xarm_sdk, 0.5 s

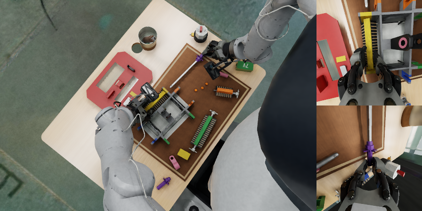R 314 -351 30, 60 19 -77, 80 -11 59, 14. L 362 -18 41, -14 -57 -81, -98 19 4, 17. Camera 224 105 1109, 10 -14 -98, -80 -60 0
right.set_servo_cartesian([314.5, -350.9, 30.3, 142.5, -12.7, 91.9])
right.set_gripper_position(98)
left.set_servo_cartesian([362.3, -17.8, 41.2, 177.5, -36.1, -99.8])
left.set_gripper_position(119)

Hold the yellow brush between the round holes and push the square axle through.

right.set_servo_cartesian([319.5, -336.1, 30.4, 143.1, -12.6, 91.6])
right.set_gripper_position(0)
left.set_servo_cartesian([363.2, -18.2, 42.5, 179.8, -35.8, -101.2])
left.set_gripper_position(0)
